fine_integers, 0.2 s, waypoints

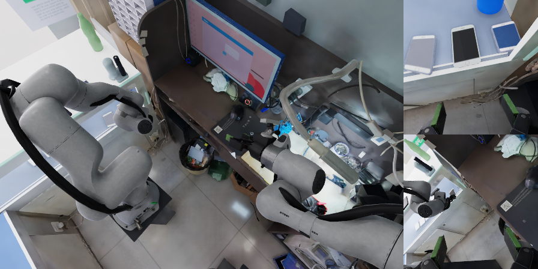R 411 128 428, 13 84 -52, 73 -44 -53, 88. L 266 713 75, 12 66 -74, 98 -18 0, 86. Camera 73 16 1176, 31 26 -91, 64 -77 0
41088,12777,42836,-20319,-8011,-6112,8760,26592,71297,7484,-19688,-16440,-7570,8638

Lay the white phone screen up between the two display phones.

41090,12776,42845,-20319,-7999,-6119,8715,26263,71522,7333,-19647,-16494,-7507,8630
